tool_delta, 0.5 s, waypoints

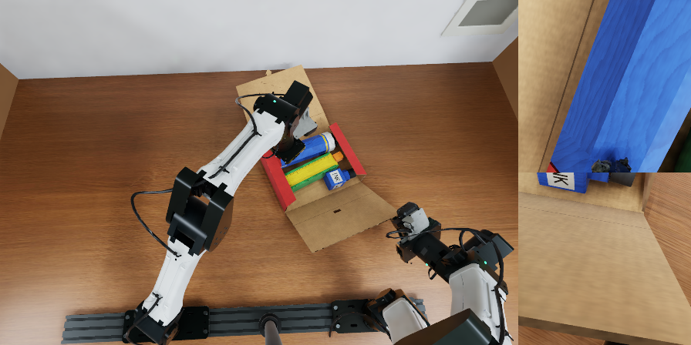R 323 709 158, -39 54 75, 85 -10 52, 0. L 66 727 351, 15 98 12, 66 -1 -75, 0. Camera 797, -1 93 37, 100 1 0

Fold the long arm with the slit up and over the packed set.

R571496521503501510500 L492501516499496501500
